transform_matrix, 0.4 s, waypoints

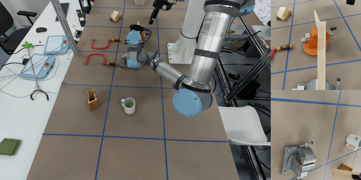R 304 9 317, 34 63 -70, -13 77 62, 40. L 424 221 273, 3 -69 -72, -99 9 -14, 10. Camera 378 1110 998, 3 -57 -82, -100 -4 0
right matrix: -0.929 -0.135 0.345 0.304 0.120 0.771 0.625 0.009 -0.350 0.622 -0.700 0.317; gripper: 0.040
left matrix: -0.161 -0.986 0.033 0.424 -0.716 0.093 -0.692 0.221 0.680 -0.135 -0.721 0.273; gripper: 0.010

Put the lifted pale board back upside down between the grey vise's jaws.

right matrix: -0.545 -0.785 0.292 0.319 -0.241 0.481 0.843 0.025 -0.803 0.389 -0.452 0.364
left matrix: -0.182 -0.983 0.018 0.380 -0.236 0.026 -0.971 0.206 0.955 -0.181 -0.237 0.306; gripper: 0.000
